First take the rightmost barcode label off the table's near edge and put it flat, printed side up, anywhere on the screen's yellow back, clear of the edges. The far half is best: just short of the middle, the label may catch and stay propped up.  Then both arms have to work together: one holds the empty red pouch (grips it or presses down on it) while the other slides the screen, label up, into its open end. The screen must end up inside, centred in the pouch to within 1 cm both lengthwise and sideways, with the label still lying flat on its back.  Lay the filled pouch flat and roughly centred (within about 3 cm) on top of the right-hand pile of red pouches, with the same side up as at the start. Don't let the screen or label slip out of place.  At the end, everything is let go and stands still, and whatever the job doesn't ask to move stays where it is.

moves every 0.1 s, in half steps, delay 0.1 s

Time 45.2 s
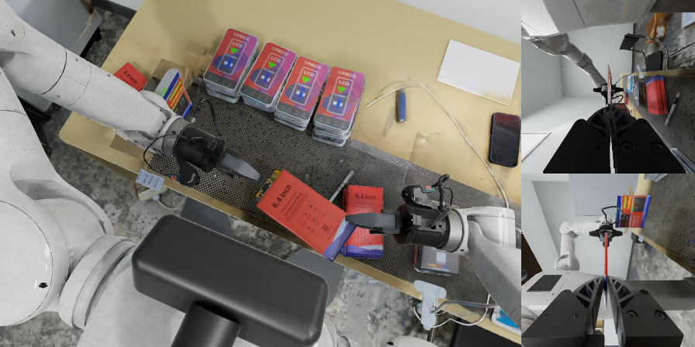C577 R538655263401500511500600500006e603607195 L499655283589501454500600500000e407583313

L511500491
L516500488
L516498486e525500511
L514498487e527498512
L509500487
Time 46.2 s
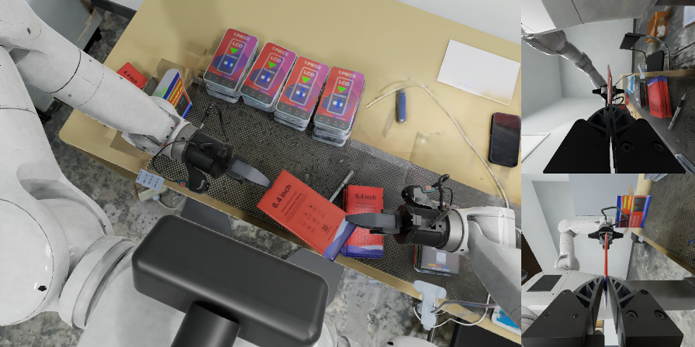C577 R538655263401500511500600500006e603607195 L504655280589501454500600501000e411583315

L500500496
hold
hold
R501500497 L475498512
R501500497500502500495 L448498526
R505500496500510500495 L428496544
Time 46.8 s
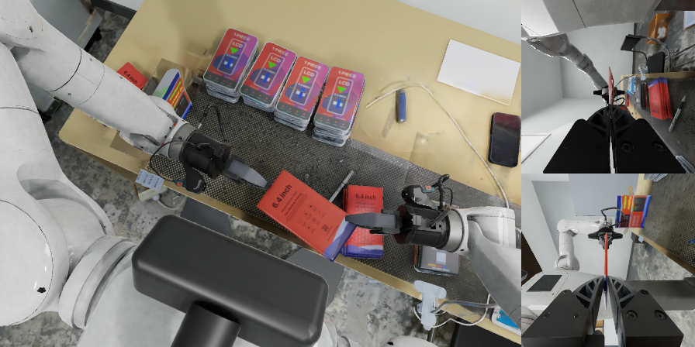C577 R538655263401500512500600500006e602606194 L500655280588500453500600500000e411581315

R510502493500518500495 L419490548
R516504486500526500495 L421484549e436484461
R518504483498532501495 L427484547e432488457
R522514477497540499495 L442482542501494497500
R526522475497546499495 L452486535
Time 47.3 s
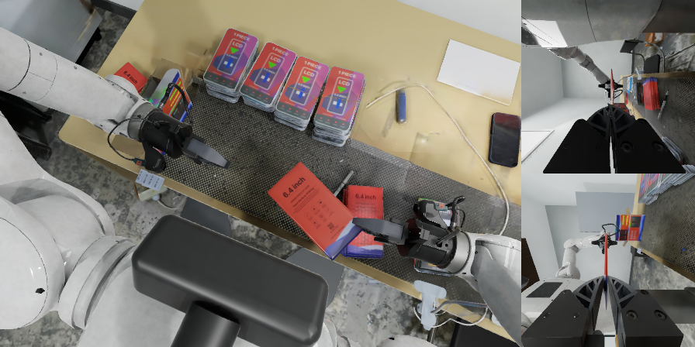C577 R542655261406499533500600502006e602599187 L482651290588500453500600499000e399578307

R529534471496550500495 L473492519
R530544469496552500495 L492498510e469508477
R531554466496556502495 Le467514476
R531558466496556502495 L501496506
R529564467496554502495 L500498504
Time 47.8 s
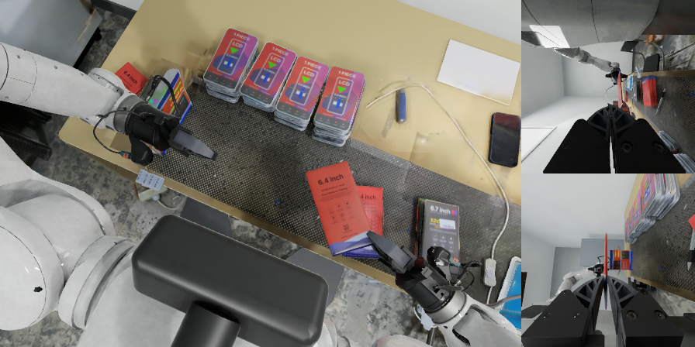C577 R550665256432499573501600502006e600593182 L477650293589500454500600499000e393578303

R530568469496554502495
R527572468496552502495 Le479512483
R522574468497548503495 Le473514479
R518572472497542503495
R515572475496538502495
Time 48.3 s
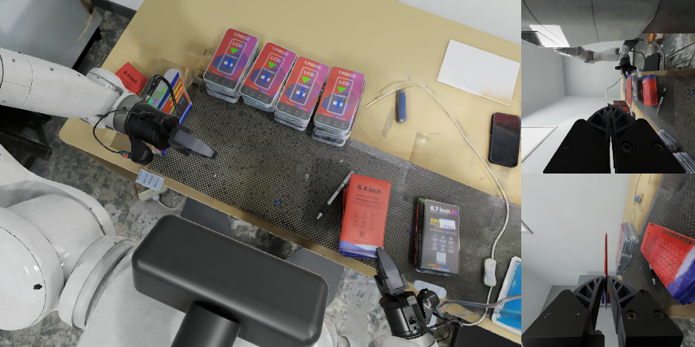C577 R559681249474499597500600501006e599606184 L477650293589500455500600499000e390580301

R513568481496530500495
R509568485496524500495 Le479514483
R507562492497514499495 Le477516480
R503556497497508499495
R504546498
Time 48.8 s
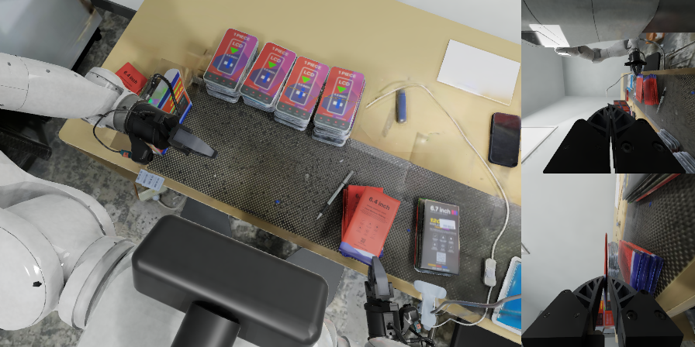C577 R562698246496503600500600497006e594622184 L477650294589500455500600500000e388581299

R499538498e478528486
R502526499e483516482
R504518500 Le484512483
R503510501 Le484514483
R500508500
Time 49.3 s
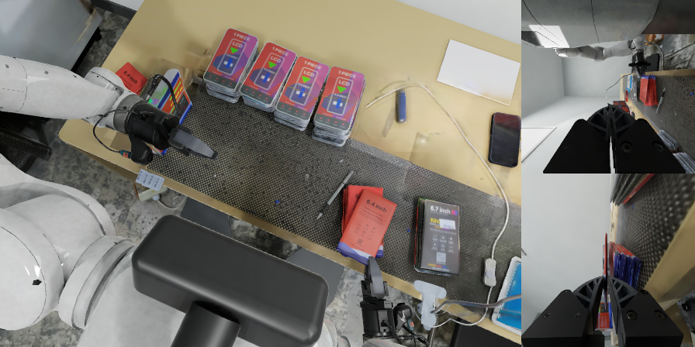C577 R562705246497503600500600497006e590628182 L477650293589500455500600500000e387582298

R500504500
Re497496488
Re497496488
hold
hold
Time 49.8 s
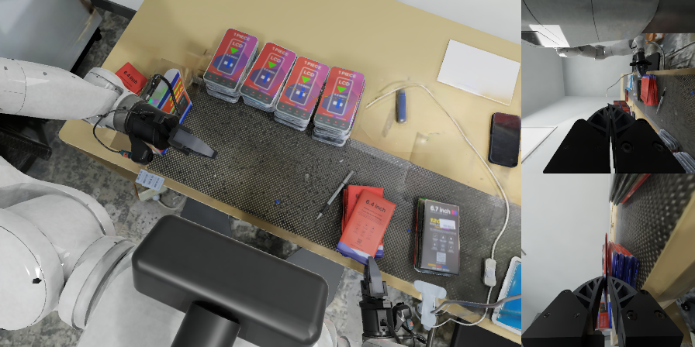C577 R562706246497503600500600497006e589629181 L477650293589500455500600500000e386583297

hold
hold
hold
hold
hold
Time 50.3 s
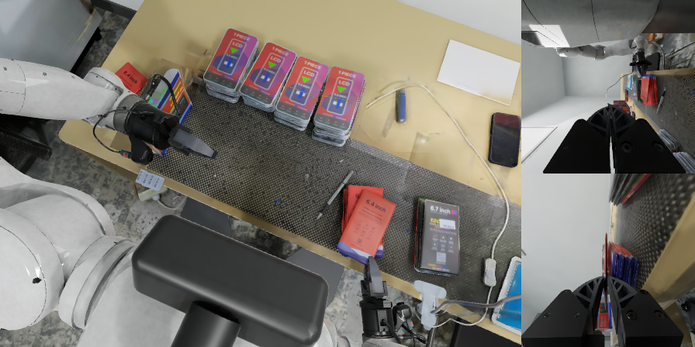C577 R562706246497503600500600497006e589629181 L477650293589500455500600500000e385583297

hold
R500502500498500501523
R500500500498500501523
R502500499500500500517
R500500500
hold
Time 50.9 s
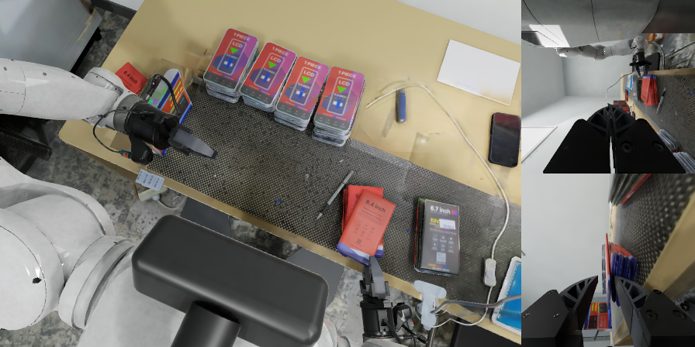C577 R562706246497504600500600496027e589628181 L477650293589500455500600500000e385583297

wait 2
R501500482
R501502464
R503504444498500501510
R501504436498500501510
R505486438499500498511
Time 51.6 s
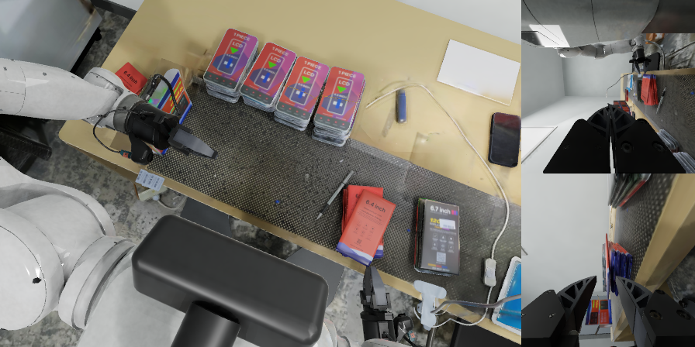C577 R562706238496503600499600497034e587627177 L477650293589500455500600500000e385583297

R508468446499502498507
R509458458500502500508
R505456469500502500505
R505462478502500499505
R502466481
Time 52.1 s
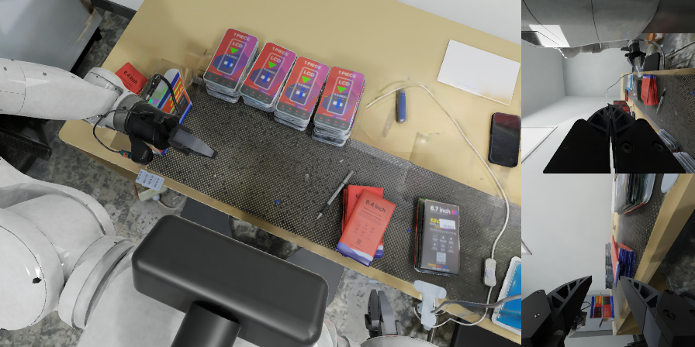C577 R563698226496504600500600496047e585620167 L477650293589500455500600500000e385583297

R504480489
R501492497
hold
hold
hold
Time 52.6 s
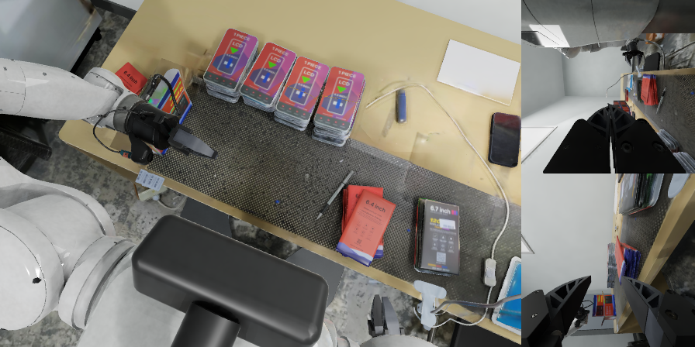C577 R563695224496503600500600497049e584616164 L477650293589500455500600500000e385583297

hold
hold
hold
hold
hold
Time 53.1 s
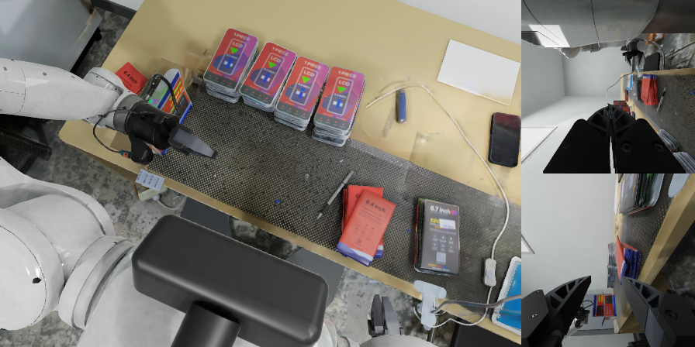C577 R563695224496503600500600497049e584616164 L477650293589500455500600500000e385583297

hold
hold
hold
hold
hold
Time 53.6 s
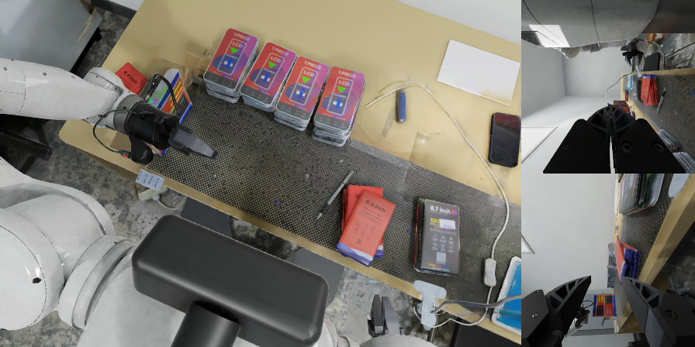C577 R563695224496503600500600497049e584616164 L477650293589500455500600500000e385583297

done
